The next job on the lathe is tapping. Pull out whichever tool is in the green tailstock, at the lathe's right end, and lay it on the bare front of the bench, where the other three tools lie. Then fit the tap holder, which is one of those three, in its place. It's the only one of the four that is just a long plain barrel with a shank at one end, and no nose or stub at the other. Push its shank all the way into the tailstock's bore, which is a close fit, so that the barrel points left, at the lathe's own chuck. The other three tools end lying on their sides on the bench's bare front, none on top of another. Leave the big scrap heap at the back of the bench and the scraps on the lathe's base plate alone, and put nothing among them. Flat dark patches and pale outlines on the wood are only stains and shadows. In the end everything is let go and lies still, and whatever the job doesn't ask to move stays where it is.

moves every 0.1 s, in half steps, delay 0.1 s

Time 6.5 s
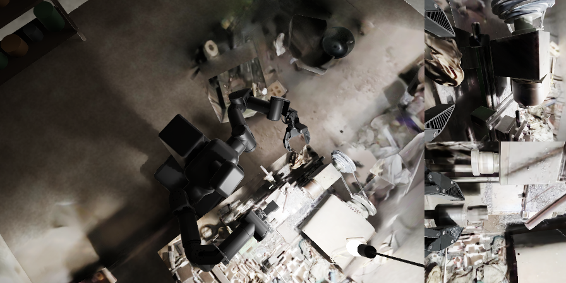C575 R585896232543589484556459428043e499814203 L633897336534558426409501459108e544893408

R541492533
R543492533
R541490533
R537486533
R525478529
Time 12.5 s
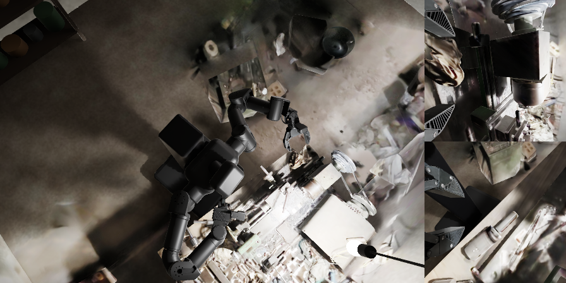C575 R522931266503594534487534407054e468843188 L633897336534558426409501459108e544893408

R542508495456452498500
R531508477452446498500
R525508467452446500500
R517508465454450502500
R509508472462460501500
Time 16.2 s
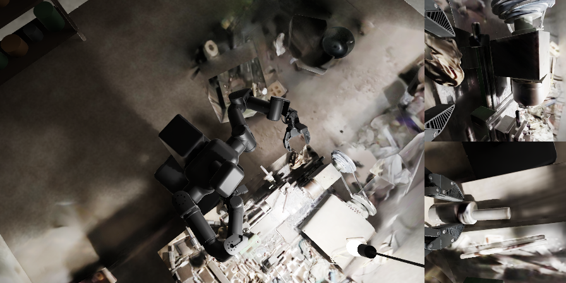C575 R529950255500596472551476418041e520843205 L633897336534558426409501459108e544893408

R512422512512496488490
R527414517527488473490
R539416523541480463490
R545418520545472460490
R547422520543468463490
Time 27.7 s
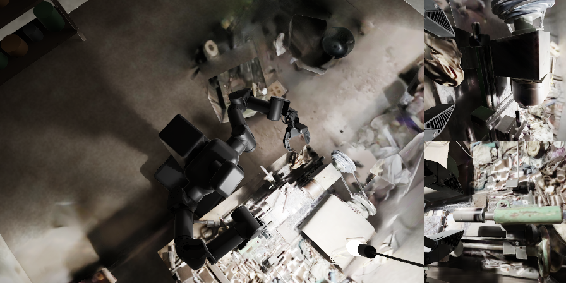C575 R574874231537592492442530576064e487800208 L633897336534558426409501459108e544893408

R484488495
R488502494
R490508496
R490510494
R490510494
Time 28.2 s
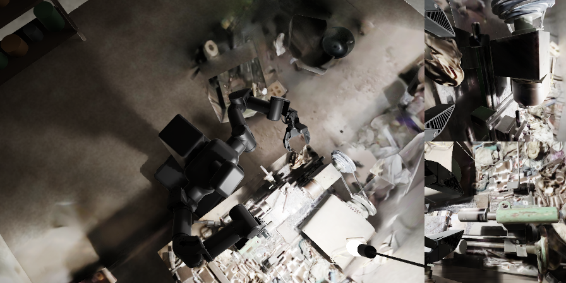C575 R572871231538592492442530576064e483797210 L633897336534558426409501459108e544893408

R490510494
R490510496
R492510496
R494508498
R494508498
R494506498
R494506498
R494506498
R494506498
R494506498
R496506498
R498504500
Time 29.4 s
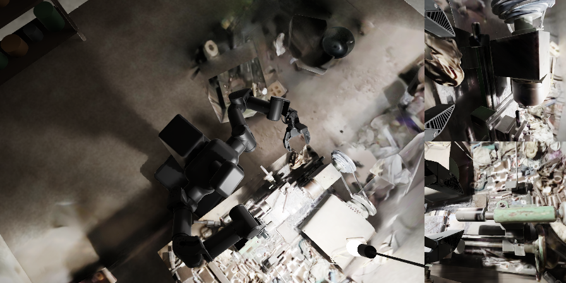C575 R572871230537593492442530576064e483797210 L633897336534558426409501459108e544893408

hold
hold
hold
hold
hold
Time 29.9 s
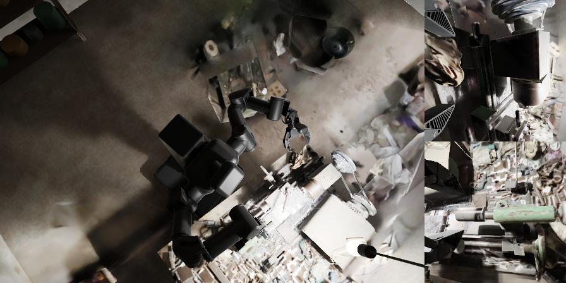C575 R571872230537593492442530576064e483797210 L633897336534558426409501459108e544893408

hold
hold
hold
hold
hold
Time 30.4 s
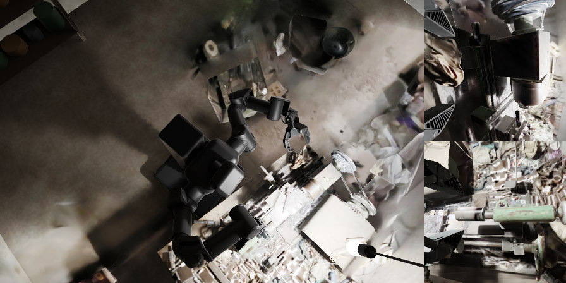C575 R571872230536593492442530576064e483797210 L633897336534558426409501459108e544893408

hold
hold
hold
hold
hold
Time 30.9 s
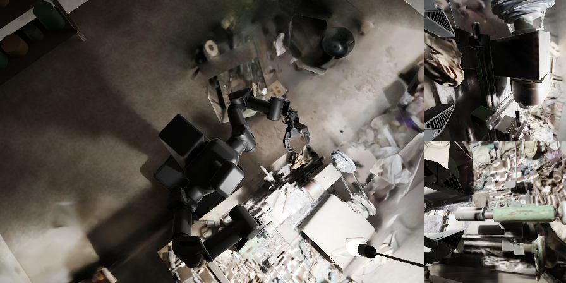C575 R571872230536593492442529576064e483797210 L633897336534558426409501459108e544893408

done
